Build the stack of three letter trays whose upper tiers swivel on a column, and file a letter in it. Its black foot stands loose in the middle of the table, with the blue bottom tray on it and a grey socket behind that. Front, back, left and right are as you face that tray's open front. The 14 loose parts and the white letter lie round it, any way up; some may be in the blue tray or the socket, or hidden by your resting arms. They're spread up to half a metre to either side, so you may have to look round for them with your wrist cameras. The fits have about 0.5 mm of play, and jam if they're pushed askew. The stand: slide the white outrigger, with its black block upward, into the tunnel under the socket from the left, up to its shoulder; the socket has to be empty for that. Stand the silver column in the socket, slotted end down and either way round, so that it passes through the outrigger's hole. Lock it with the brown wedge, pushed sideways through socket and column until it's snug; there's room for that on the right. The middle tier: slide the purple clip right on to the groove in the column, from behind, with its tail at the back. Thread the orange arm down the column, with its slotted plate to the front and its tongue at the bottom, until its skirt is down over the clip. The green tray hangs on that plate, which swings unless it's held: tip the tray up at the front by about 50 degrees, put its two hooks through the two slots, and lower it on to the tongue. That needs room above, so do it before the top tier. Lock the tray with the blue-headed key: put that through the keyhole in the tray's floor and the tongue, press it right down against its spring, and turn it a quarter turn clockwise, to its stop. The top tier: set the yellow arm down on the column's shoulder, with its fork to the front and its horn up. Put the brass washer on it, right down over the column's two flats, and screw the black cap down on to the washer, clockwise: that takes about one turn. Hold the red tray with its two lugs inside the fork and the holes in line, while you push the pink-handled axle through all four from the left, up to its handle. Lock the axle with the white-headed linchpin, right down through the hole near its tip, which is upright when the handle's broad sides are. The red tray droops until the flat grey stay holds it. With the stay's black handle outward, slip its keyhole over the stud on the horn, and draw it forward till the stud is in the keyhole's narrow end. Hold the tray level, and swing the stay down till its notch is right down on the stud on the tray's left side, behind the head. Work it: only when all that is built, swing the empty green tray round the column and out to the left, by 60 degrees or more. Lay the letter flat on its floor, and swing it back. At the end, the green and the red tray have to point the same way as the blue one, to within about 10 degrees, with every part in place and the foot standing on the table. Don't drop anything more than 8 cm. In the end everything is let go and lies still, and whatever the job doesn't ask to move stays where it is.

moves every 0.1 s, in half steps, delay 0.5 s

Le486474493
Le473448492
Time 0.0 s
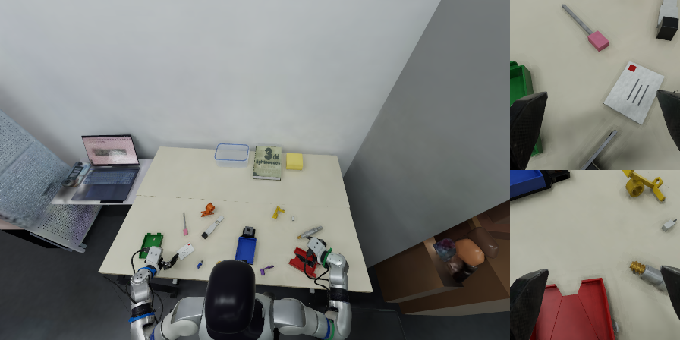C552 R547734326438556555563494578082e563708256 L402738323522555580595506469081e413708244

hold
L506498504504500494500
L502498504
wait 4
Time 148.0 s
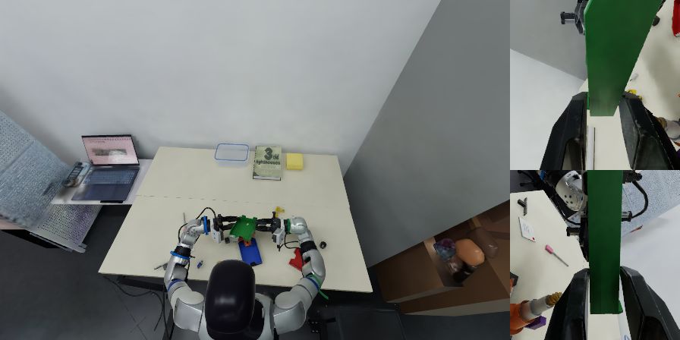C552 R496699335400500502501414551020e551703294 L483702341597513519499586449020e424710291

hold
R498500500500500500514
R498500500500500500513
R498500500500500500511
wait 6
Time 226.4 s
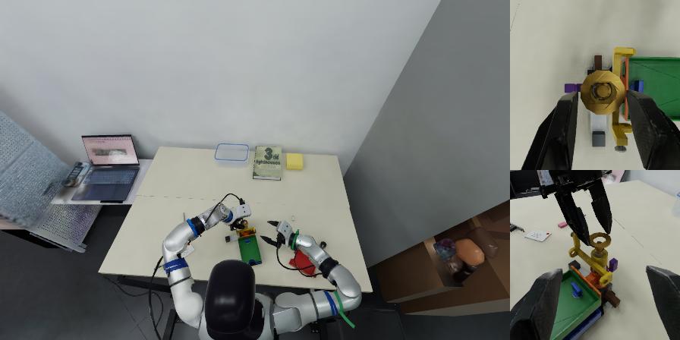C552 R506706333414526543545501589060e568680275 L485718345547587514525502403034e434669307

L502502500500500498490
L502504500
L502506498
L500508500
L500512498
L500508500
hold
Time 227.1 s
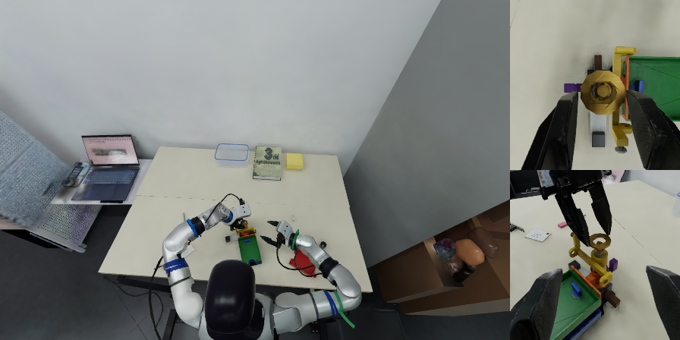C552 R506706333414526543545501589060e568680275 L485718345547587514525502403034e434669307

hold
hold
L500506500
L500512500
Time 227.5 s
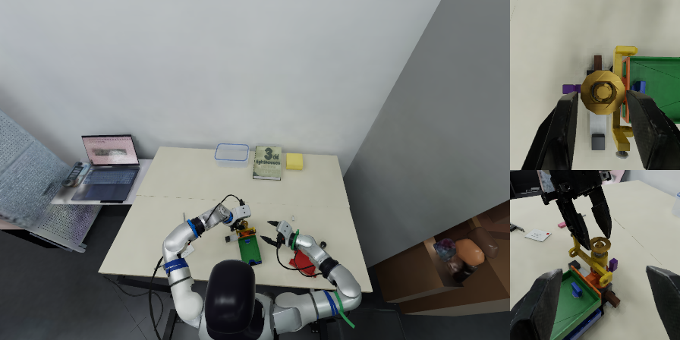C552 R506706333414526543545501589060e568680275 L486720345548587514525502403034e434671308

L500518500
L500514500
L502508498
L502504498
L500504498
hold
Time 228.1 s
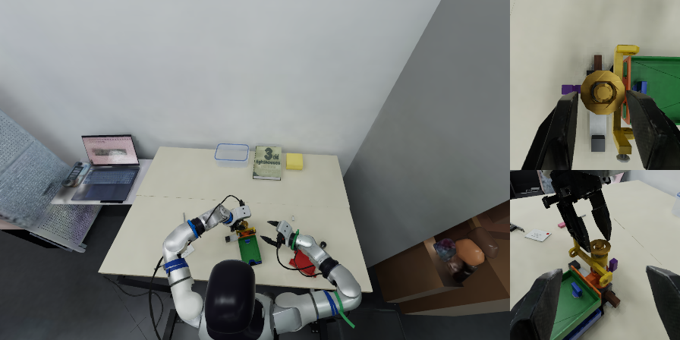C552 R506706333414526543545501589060e568680275 L485721345548587514525502403034e434671308

hold
hold
hold
hold
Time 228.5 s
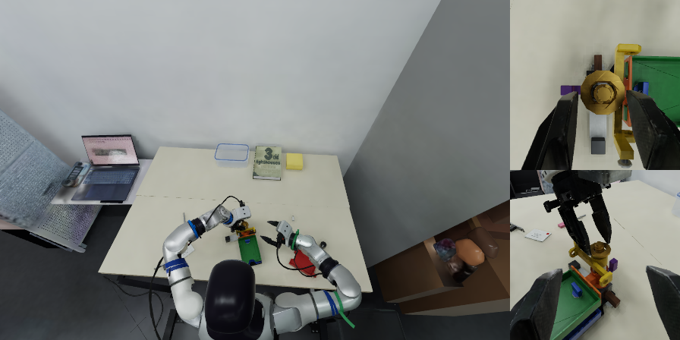C552 R506706333414526543545501589060e568680275 L486722345548586514526502403034e434672308

hold
L500506500
L500512502
L500510502
L498506502
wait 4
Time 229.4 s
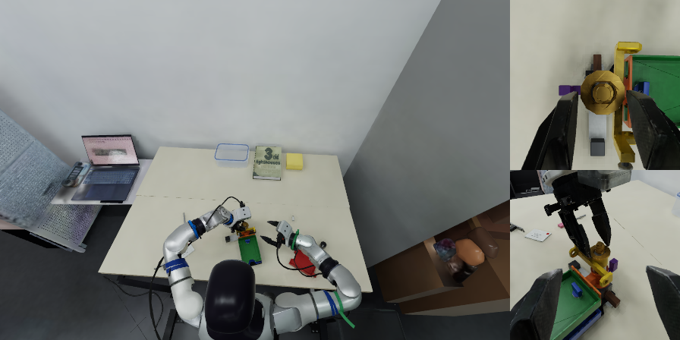C552 R506706333414526543545501589060e568680275 L486723345548586514525502403034e434673308

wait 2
L498502500500500500514
L498502500500500500513
L498502500500500500511
L500496504
L502494504
L502494504
L502496502
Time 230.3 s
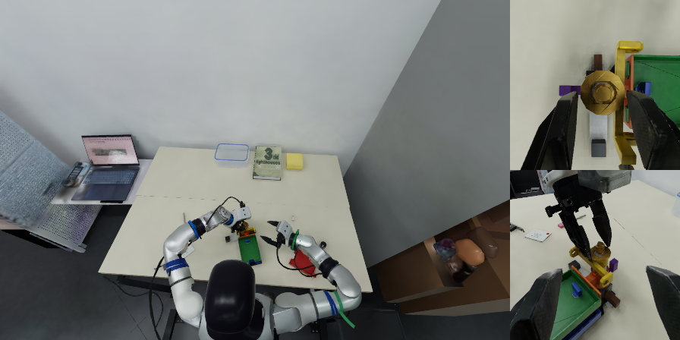C552 R506706333414526543545501589060e568680275 L486724345548586514525502403039e434673308

L502496502
L502496502
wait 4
R518490505507502486500 L498496498
R537480513514504471500 L496494498
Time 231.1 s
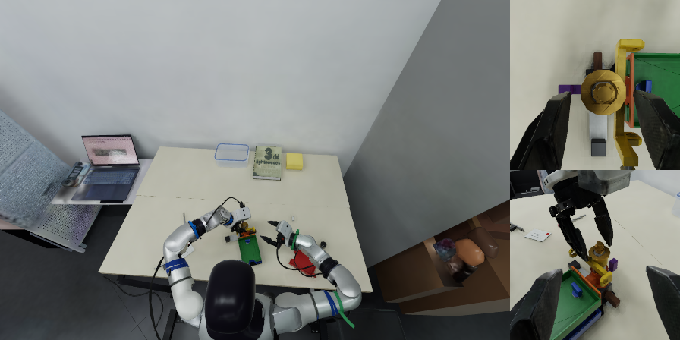C552 R506706333414526543545501589060e568680274 L485724345548587514525502403045e433673308

R551488520521504461500 L494492498
R552502522523504462500 L494492496
R556518524523504462500 L494492496
R558518526525506460500 L494492496
R558520528525504460500 L494492496
R560520529523506460500 L492492495
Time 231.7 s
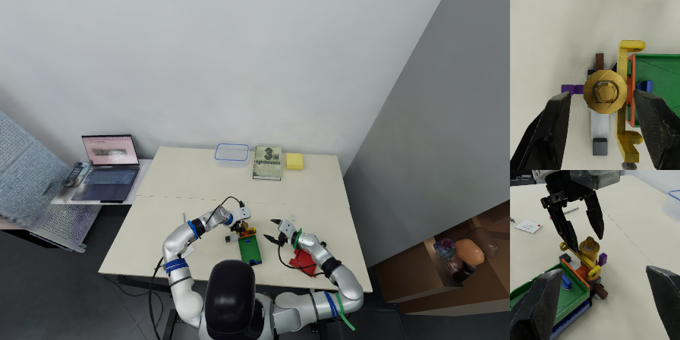C552 R510704335417532546546491588060e568677273 L485723346548586515525503403045e433673308

R562522529523506460500 L494492494
R562522527523506460500 L494492494
R562520529525506458500 L497492492496502498500
R562520529525506458500 L496492494496502494500
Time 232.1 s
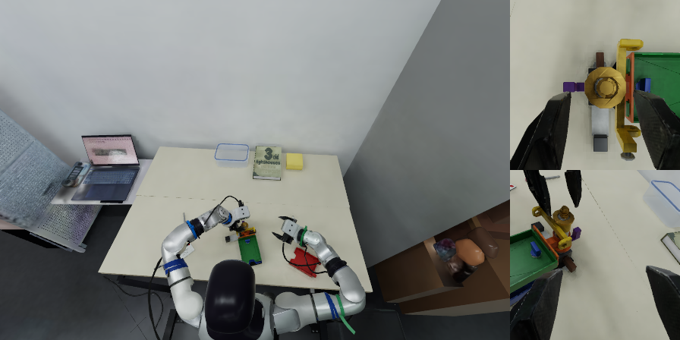C552 R519707338427543553543469585060e568675272 L484722345548586515525503403045e432672307

R562520527523506460500 L499492492499502492500
R562520527523506460500 L501490492501502492500
R562520527523506460500 L503494490499502492500
R562520529525506460500 L503494490499504492500
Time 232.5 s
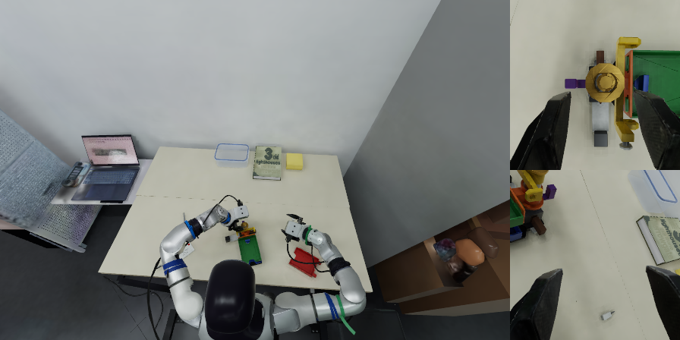C552 R529711343440551561536448578060e568675271 L483720345548586515525503403045e432671307

R562520529525506460500 L503494490497504490500
R560520527525506460500 L503492488497504490500
R562518527523506458500 L503492488497502490500
R564518527523506458500 L501492488499502490500
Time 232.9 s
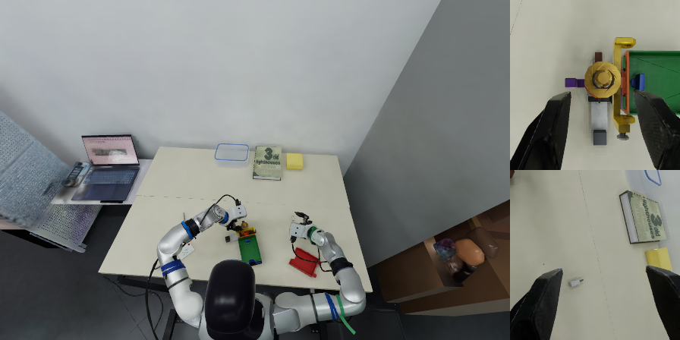C552 R540714348455554571523431568060e568675271 L483718345551584515524503403045e430670305

R560516525523504458500 L501494488499502490500
R554516522523500458500 L501492490497502488500
R543512515521490459500 L501492490497502488500
R533508511519484459500 L499490490497502488500
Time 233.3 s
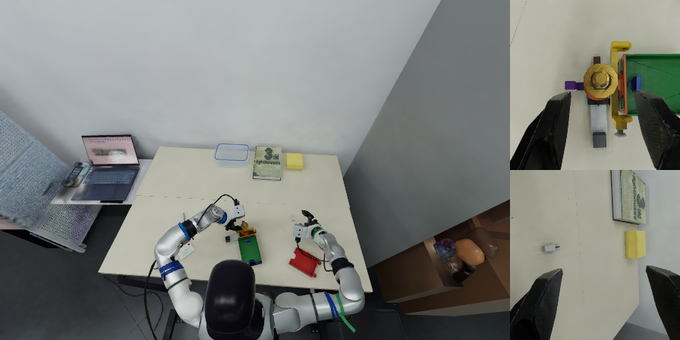C552 R549718352469552580508418557060e568677272 L483716344555582515523502403045e428670304

R522504502515478461500 L497492488499502490515
R512502499511474463500 L499492488499502490515
R506502496509470465500 L497492488497502490508
R504500496511470465500 L497490490497500488500
